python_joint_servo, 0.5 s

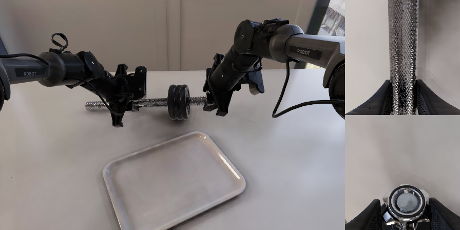R joints 17 134 -112 16 48 98, 535 -104 68, 38 30 -88, -92 5 -38, 51. L joints -17 137 -104 -32 27 106, 562 96 34, 51 -34 -79, -83 4 -55, 25. Camera -2 -16 460, 77 1 -64, 0 -100 -2
right.servo_j([0.291, 2.344, -1.955, 0.277, 0.831, 1.703])
right.gripper.move(0.051)
left.servo_j([-0.293, 2.389, -1.813, -0.554, 0.479, 1.847])
left.gripper.move(0.025)

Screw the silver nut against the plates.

right.servo_j([0.285, 2.366, -1.840, 0.332, 0.677, 1.627])
right.gripper.move(0.050)
left.servo_j([-0.296, 2.386, -1.803, -0.563, 0.470, 1.846])
left.gripper.move(0.000)
